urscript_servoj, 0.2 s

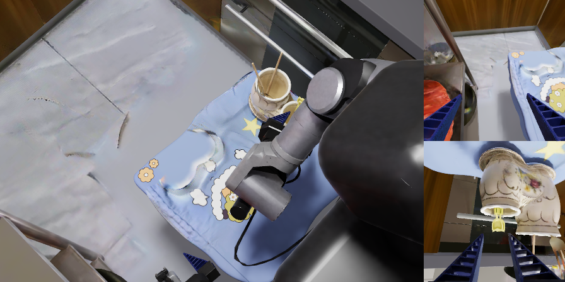R joints -57 -9 105 -63 -41 103 -106, 262 -237 171, 17 -76 -63, 95 29 -9, 41. L joints 41 16 -14 -115 10 12 93, 232 223 206, 80 -11 -60, -12 -99 1, 103. Camera 126 197 1347, 20 -21 -96, -73 -69 0
servoj([-0.9902, -0.1505, 1.8266, -1.1028, -0.7074, 1.7996, -1.8463]) # right
rq_move(153) # right
servoj([0.7173, 0.2721, -0.2468, -2.0074, 0.1711, 0.2022, 1.6273]) # left
rq_move(0) # left

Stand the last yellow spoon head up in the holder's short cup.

servoj([-1.0780, -0.1540, 1.8098, -1.2535, -0.8058, 1.9097, -1.7785]) # right
rq_move(82) # right
